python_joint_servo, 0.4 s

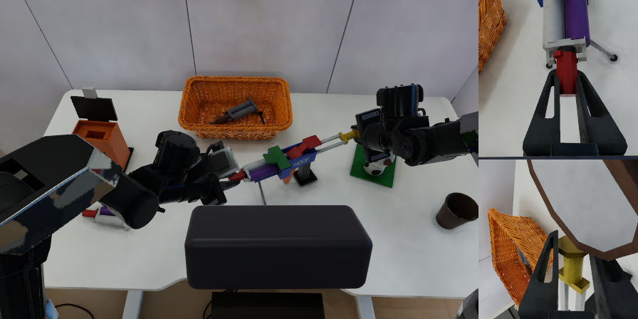R joints 10 120 -60 -14 1 80, 469 -249 115, 70 14 -70, -64 -30 -70, 26. L joints -35 117 -41 -41 -18 29, 337 38 115, 48 -69 -55, -88 -40 -27, 16. Camera -39 20 694, 59 1 -80, 1 -100 0
right.servo_j([0.176, 2.093, -1.055, -0.248, 0.024, 1.393])
right.gripper.move(0.026)
left.servo_j([-0.607, 2.038, -0.708, -0.723, -0.314, 0.512])
left.gripper.move(0.016)

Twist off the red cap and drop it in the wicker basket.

right.gripper.move(0.015)
left.servo_j([-0.739, 2.108, -0.493, -1.198, 0.023, 0.844])
left.gripper.move(0.000)
